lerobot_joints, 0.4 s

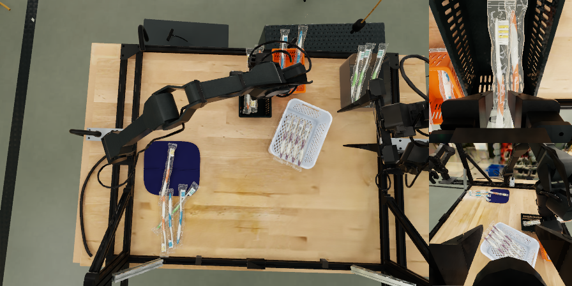R joints -28 58 58 -38 -31 -20, 57 -158 288, -13 84 -53, 99 15 -1, 79. L joints 22 135 115 -60 -24 -66, 243 24 78, 44 0 -90, 1 100 1, 18. Camera -48 154 873, 10 0 -100, 3 -100 0
{"right_j1.pos": -27.5, "right_j2.pos": 58.0, "right_j3.pos": 58.1, "right_j4.pos": -37.7, "right_j5.pos": -30.9, "right_j6.pos": -20.4, "right_grip.pos": 99, "left_j1.pos": 21.8, "left_j2.pos": 135.4, "left_j3.pos": 115.2, "left_j4.pos": -60.1, "left_j5.pos": -24.3, "left_j6.pos": -66.2, "left_grip.pos": 22}

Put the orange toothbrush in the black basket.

{"right_j1.pos": -27.5, "right_j2.pos": 58.0, "right_j3.pos": 58.1, "right_j4.pos": -37.7, "right_j5.pos": -30.9, "right_j6.pos": -20.4, "right_grip.pos": 100, "left_j1.pos": 21.6, "left_j2.pos": 135.2, "left_j3.pos": 112.7, "left_j4.pos": -57.4, "left_j5.pos": -24.7, "left_j6.pos": -66.3, "left_grip.pos": 41}
